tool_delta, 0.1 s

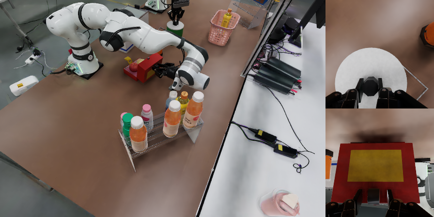R 0 739 855, -73 26 64, -66 0 -75, 45. L 138 718 1347, 7 99 -13, -90 0 -43, 28. Camera 877, 4 81 59, 100 -5 0

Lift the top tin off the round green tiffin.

R483500490499512500501 L503500480500500500472
